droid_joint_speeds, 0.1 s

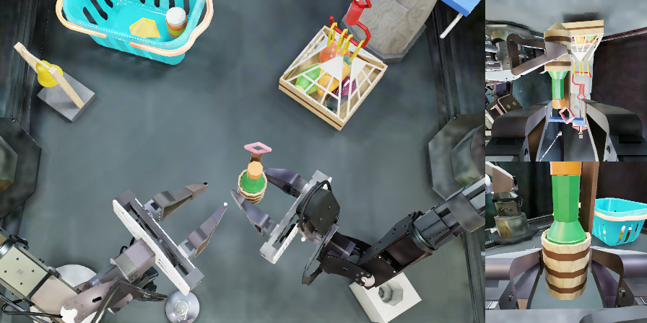R joints 36 17 34 -102 76 146, -70 -30 159, 60 80 -7, 80 -60 -5, 40. L joints -40 11 17 77 76 65, -107 28 229, 65 -71 -28, 74 68 0, 30. Camera -242 -14 848, 29 0 -96, 0 -100 0

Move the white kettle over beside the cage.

[0.11, -0.24, 0.17, 0.39, 0.29, -0.12, 1.00, -0.33, -0.10, -0.09, -0.18, 0.33, 0.06, 0.50]
